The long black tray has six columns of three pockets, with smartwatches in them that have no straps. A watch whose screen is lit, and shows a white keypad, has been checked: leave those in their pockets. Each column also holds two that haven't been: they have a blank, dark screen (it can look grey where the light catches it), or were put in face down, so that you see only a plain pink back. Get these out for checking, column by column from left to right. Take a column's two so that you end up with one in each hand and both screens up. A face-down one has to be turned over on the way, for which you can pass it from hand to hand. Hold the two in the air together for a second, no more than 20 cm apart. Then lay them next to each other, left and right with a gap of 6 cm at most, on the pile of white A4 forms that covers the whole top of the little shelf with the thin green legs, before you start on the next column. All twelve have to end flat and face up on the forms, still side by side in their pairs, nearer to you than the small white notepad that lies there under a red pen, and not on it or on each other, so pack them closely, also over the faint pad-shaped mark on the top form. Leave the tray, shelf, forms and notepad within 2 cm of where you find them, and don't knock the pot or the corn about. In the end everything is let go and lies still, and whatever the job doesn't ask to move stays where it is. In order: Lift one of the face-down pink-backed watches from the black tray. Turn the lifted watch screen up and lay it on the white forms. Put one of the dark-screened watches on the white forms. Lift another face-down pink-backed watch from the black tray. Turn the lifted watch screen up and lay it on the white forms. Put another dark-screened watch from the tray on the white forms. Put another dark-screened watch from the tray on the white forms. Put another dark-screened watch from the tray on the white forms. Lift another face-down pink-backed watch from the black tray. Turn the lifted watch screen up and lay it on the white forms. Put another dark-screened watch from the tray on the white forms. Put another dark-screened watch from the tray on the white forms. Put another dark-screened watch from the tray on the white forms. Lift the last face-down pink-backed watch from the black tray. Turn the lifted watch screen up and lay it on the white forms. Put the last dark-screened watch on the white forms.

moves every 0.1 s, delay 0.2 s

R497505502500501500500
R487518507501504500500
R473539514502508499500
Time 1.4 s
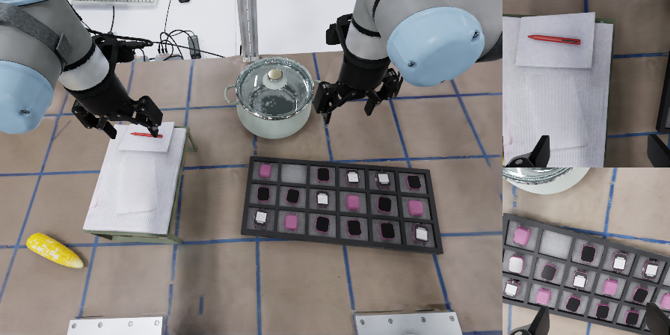C566 R547632334502600491598499518088 L434629324503600496600497499088

R456563520503512499500
R440586522504517499500
R426605520505520499500
R439586514504517500500
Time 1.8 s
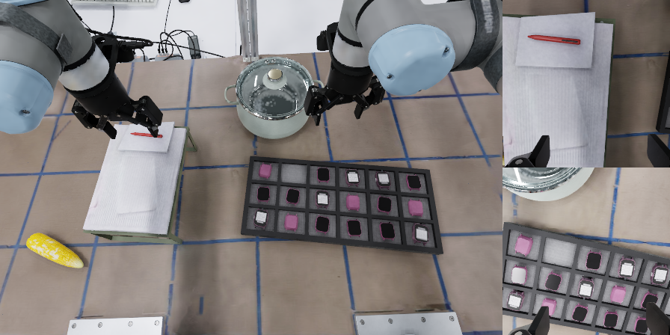C566 R541640337503600493599498512088 L434629324503600496600497499088

R433594507504518500500
R430598498504519501500
R427604490504520501500
R442582489503516501500
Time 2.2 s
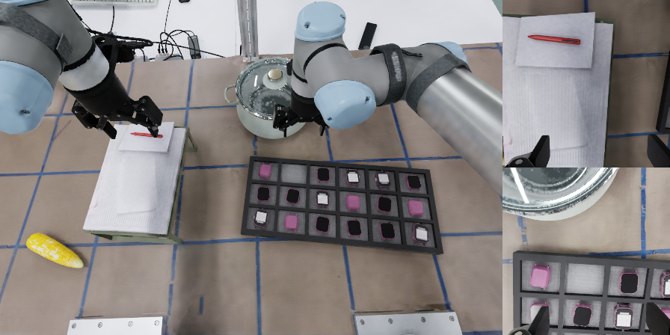C566 R525662341502600496600498497088 L434629324503600496600497499088

R446578485503515501500
R454567483502513501500
R463554485502511501500
R474538488501508501500
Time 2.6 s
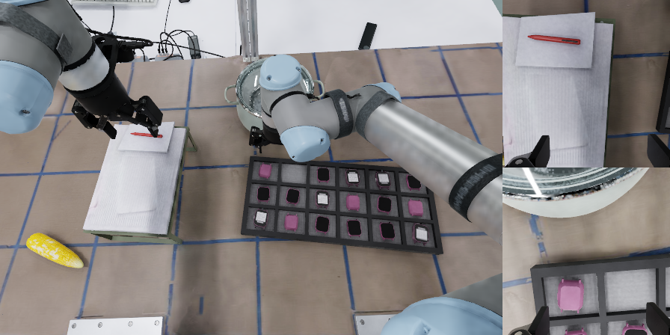C566 R510684339501600499598499483088 L434629324503600496600497499088

R484524492501505501500
R492513495
R496507497
R498503499
